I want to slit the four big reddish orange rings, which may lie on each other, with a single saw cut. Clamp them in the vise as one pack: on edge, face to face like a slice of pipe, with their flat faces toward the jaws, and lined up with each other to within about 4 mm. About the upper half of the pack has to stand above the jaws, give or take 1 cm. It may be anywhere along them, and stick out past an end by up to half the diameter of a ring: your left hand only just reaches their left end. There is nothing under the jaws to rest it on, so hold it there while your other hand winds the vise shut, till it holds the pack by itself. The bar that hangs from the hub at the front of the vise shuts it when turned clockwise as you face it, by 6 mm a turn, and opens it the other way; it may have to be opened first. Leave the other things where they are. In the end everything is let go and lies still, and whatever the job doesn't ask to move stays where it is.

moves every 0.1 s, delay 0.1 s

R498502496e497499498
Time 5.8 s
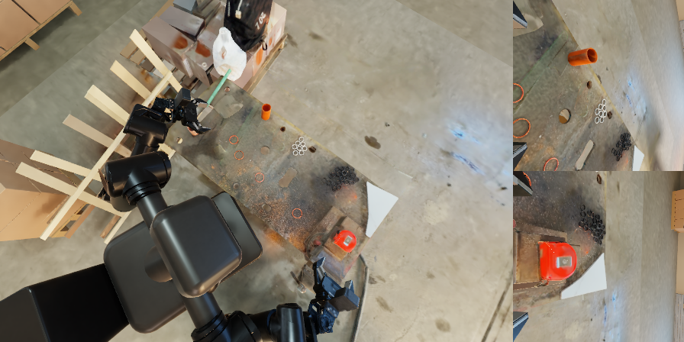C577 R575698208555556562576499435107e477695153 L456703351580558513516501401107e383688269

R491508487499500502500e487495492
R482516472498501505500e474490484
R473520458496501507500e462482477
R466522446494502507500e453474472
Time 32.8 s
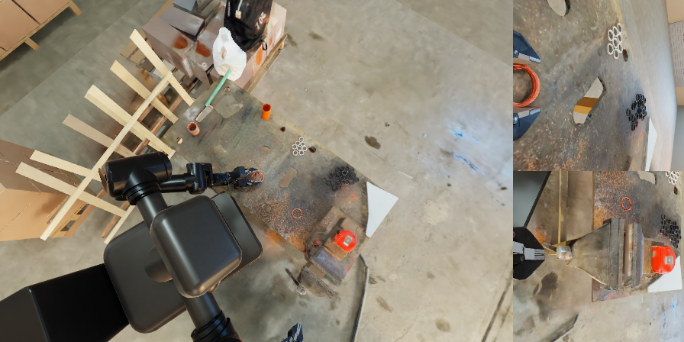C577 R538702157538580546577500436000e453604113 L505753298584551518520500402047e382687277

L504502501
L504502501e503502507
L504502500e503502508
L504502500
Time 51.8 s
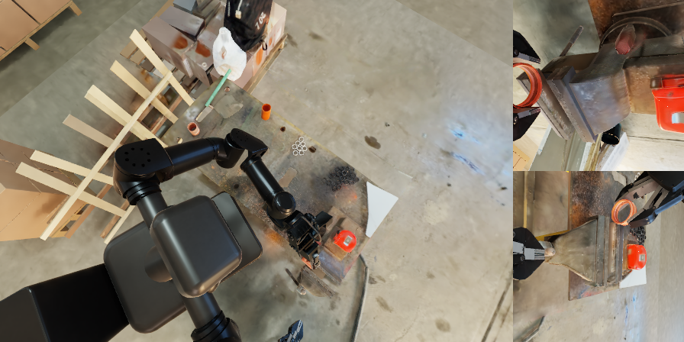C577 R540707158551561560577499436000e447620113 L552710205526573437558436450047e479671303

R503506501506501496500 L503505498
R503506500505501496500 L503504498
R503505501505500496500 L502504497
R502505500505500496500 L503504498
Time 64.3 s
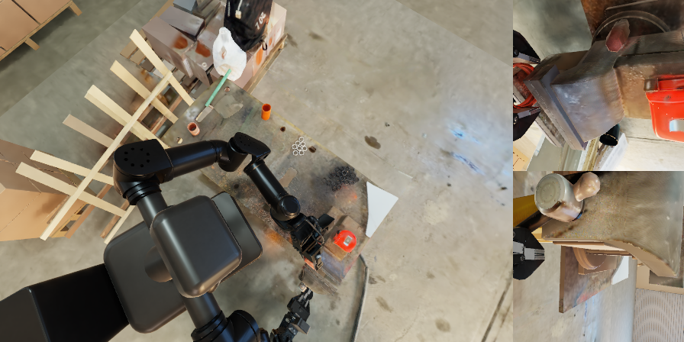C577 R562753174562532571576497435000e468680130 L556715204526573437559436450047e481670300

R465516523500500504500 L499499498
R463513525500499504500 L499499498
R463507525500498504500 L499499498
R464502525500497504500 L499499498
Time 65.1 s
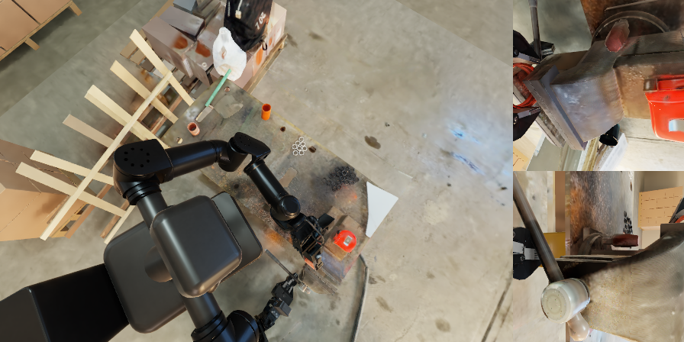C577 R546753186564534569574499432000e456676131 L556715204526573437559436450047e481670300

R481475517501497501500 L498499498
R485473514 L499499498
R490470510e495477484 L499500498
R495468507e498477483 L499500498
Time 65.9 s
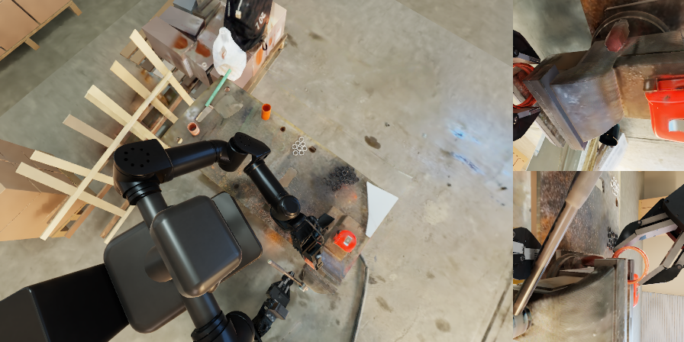C577 R540732191561535571576501435000e451660121 L556715204526573437559436450047e481670300

R510478491 L499500498
R511482489 L499499498
R513485487 L499499498
R514488486 L499500498
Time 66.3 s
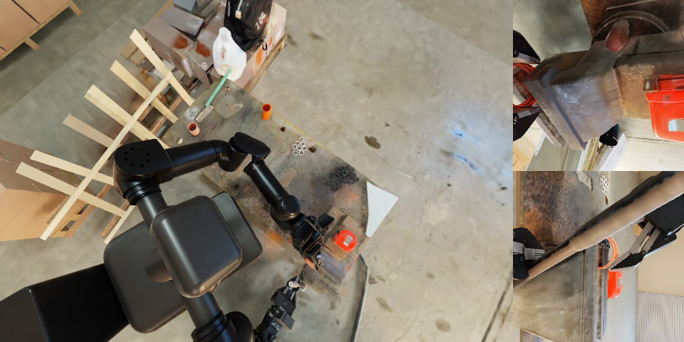C577 R544724189561534572576501435000e452656118 L556715204526573437559436450047e481670300

R515492484 L499500498
R516495483 L499499498
R506500485 L499499498
R496505487 L499500498
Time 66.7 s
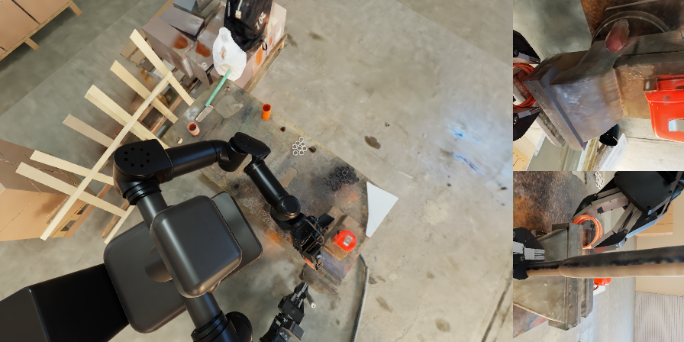C577 R550719185561532572577500436000e454653116 L556715204526573437559436450047e481670300

R484504482 L499500498
R478501478498501502500 L498499498
R480503481498501503500e482486505 L499499498
R481490483498501503500e481477503 L499500498
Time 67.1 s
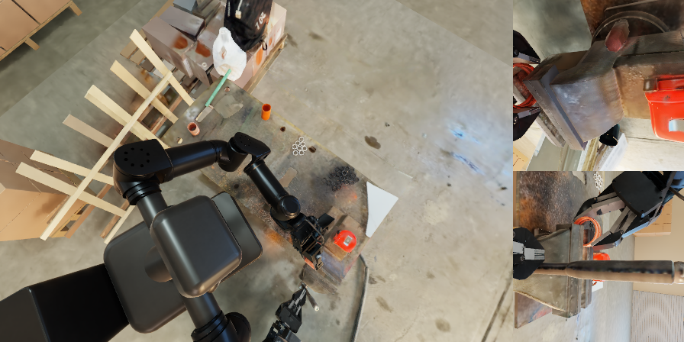C577 R546717179562532572576499435000e450648116 L556715204526573437559436450047e481670300

R481474482 L499500498
R484483486 L499500498
R490501492498500503500 L498499498
R495508496499500503500 L498499498
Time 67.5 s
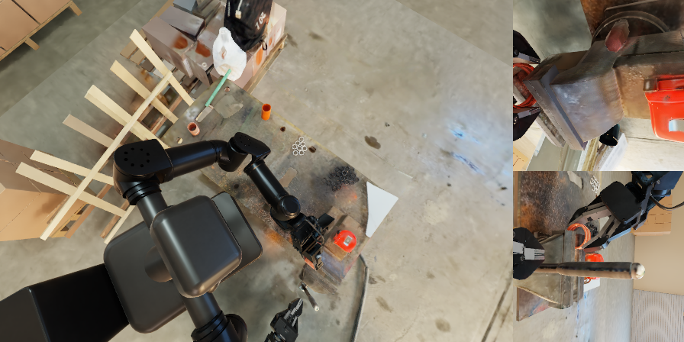C577 R542708175562532572576499435000e445640116 L556715204526573437559436450047e481670300

R496507497 L499500498
R496507497 L499500498
R497507497 L499500498
R497506497 L499499498
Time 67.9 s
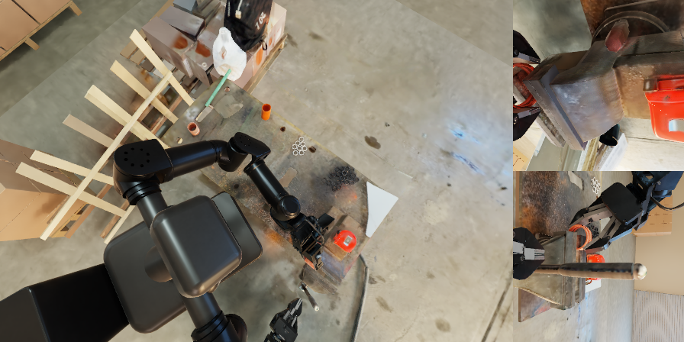C577 R541709175561533572576499435000e445639116 L556715204526573437559436450047e481670300

R498504498 L498499498
R499502499 L499500498
L499500498
L499499498
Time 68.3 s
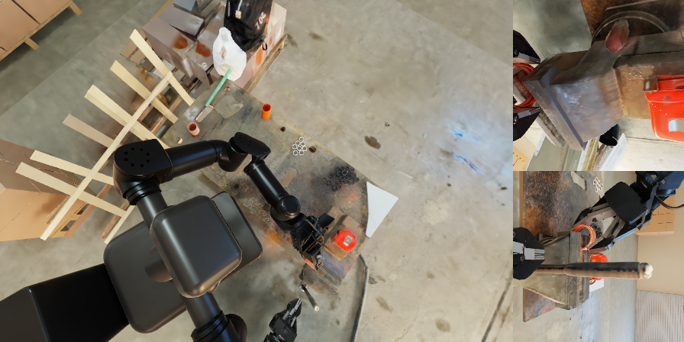C577 R541710174561534571576500435000e445639116 L556715204526573437559436450047e481670300

L498499498
L499500498
L499500498499500500519
L498499498499500500519
L499500498499500500517
L503501503501499500505
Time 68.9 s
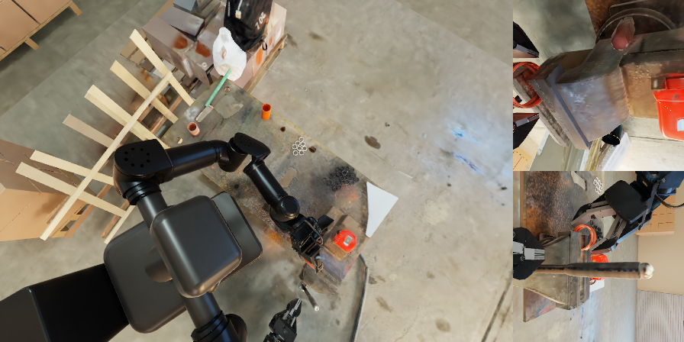C577 R541710174561534571576500435000e445639116 L555715203525572436558436450062e481670300

L503501503
L502500502
L501500502
L500496505
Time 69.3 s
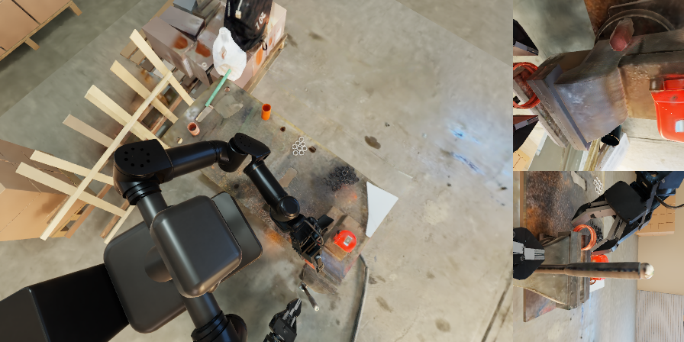C577 R541710174561534571576500435000e445639116 L555715203526573437559436450065e481670300

L499493507
L499491509500500499506
L498491509500500500506
L497492509500500500507
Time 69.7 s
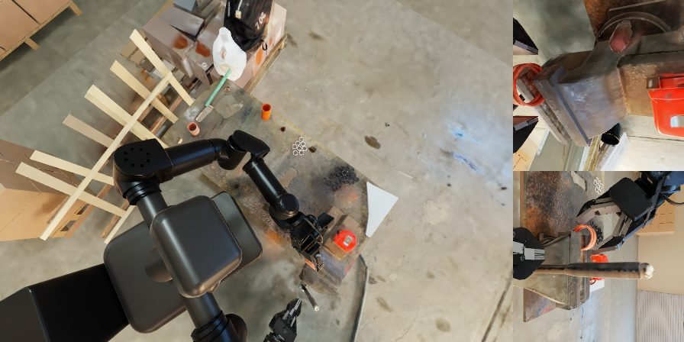C577 R541710174561534571576500435000e445639116 L554713205526573437558436450068e480670302

L498491508
L498492508500499500506
L498491509
L497491509500500500505
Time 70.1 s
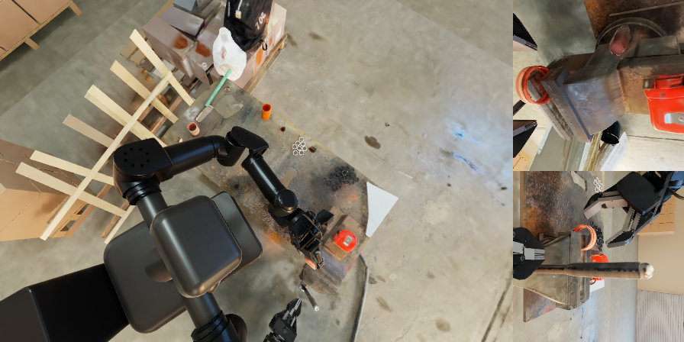C577 R541710174561534571576500435000e445639116 L553709208526573437558436450076e479669305

L498491509
L499495505
L500498502
hold
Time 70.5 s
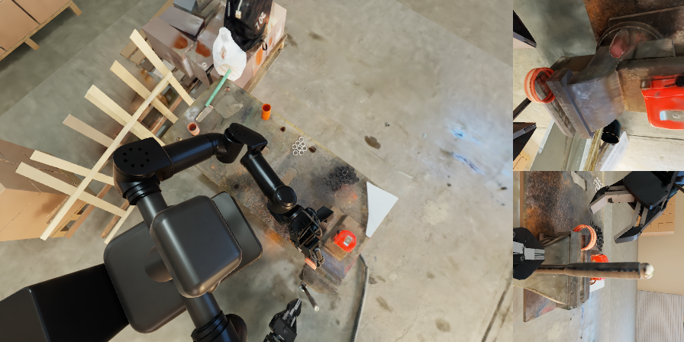C577 R541710174561534571576500435000e445639116 L552707210526573437558436450078e478668307

hold
hold
hold
hold
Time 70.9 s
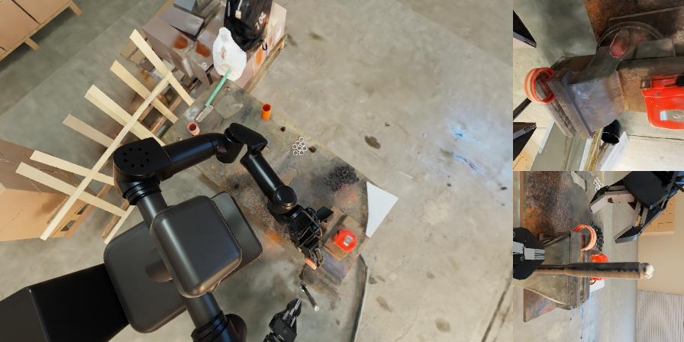C577 R541710174561534571576500435000e445639116 L552707210526573437558436450078e478668307

hold
hold
hold
hold
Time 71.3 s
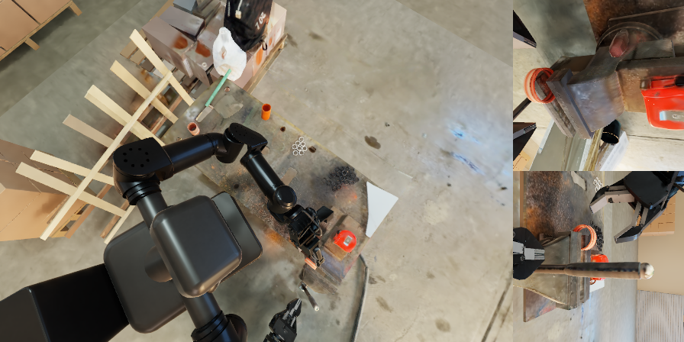C577 R541710174561534571576500435000e445639116 L552707210526573437558436450078e478668307

hold
hold
hold
hold
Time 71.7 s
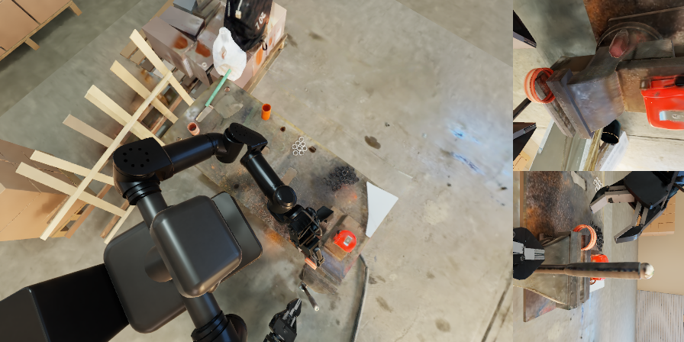C577 R541710174561534571576500435000e445639116 L552707210526573437558436450078e478668307

done
